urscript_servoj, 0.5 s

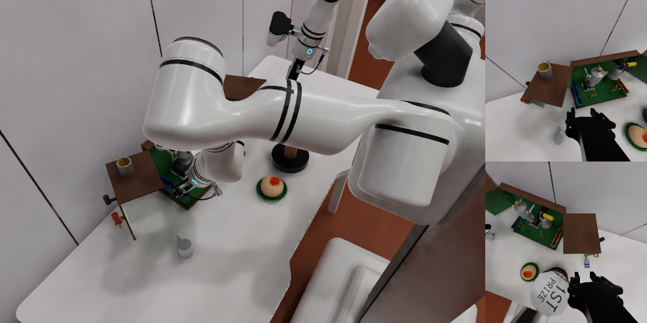R joints 116 67 -46 109 -10 0 -8, 348 -196 177, 25 6 -97, 35 -94 3, 34. L joints -81 -59 21 -110 -7 27 52, 398 195 141, 49 -19 -85, -35 -94 1, 47. Camera 6 583 849, 34 -56 -76, -85 -53 0
servoj([2.0291, 1.1699, -0.7986, 1.8993, -0.1724, 0.0073, -0.1480]) # right
rq_move(116) # right
servoj([-1.4215, -1.0302, 0.3715, -1.9274, -0.1138, 0.4641, 0.9023]) # left
rq_move(61) # left

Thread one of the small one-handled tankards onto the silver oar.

servoj([1.7167, 1.2347, -0.7025, 1.5949, -0.2396, 0.1347, -0.2209]) # right
servoj([-0.8874, -0.9006, 0.1713, -1.8883, 0.4590, 0.4037, 0.9226]) # left
rq_move(58) # left
